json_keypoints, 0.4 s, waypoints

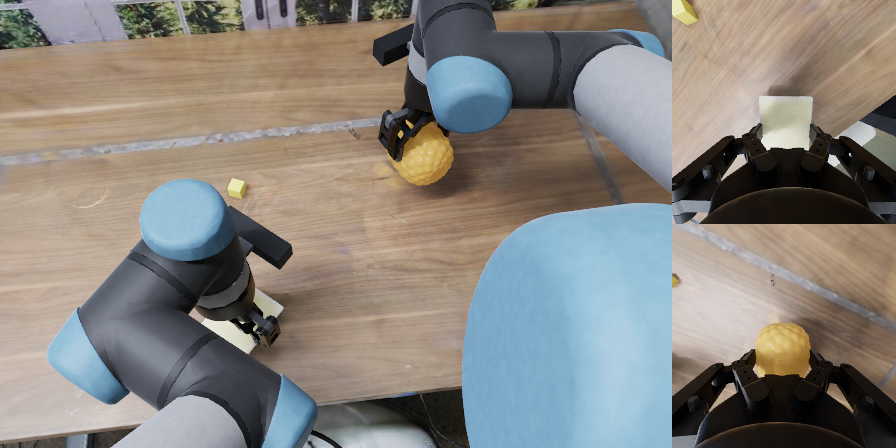R 615 -195 116, 0 0 -100, 39 -92 0, 79. L 393 96 63, 1 0 -100, -68 -73 0, 70. Camera 149 2 756, 47 -7 -88, -14 -99 1
{"right": {"points": [614.7, -194.9, 235.9, 595.4, -149.7, 115.8, 634.0, -240.4, 115.9]}, "left": {"points": [391.9, 96.7, 183.2, 362.0, 63.3, 63.1, 423.1, 129.4, 63.2]}}

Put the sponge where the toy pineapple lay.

{"right": {"points": [544.8, -101.9, 247.5, 533.3, -74.9, 127.4, 556.3, -129.2, 127.5]}, "left": {"points": [394.5, 191.8, 211.7, 364.6, 158.4, 91.6, 425.7, 224.5, 91.8]}}
